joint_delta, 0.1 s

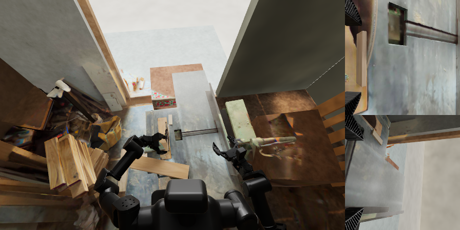R joints 43 -30 -35 -149 -44 30 11, 398 -290 221, 91 33 -26, 34 -94 0, 105. L joints -35 42 -47 -97 12 27 -59, 445 69 20, 2 -71 -71, -100 -3 0, 105. Camera 65 43 1181, 49 -3 -87, -8 -100 -1

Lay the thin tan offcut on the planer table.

L502498498504498497502460
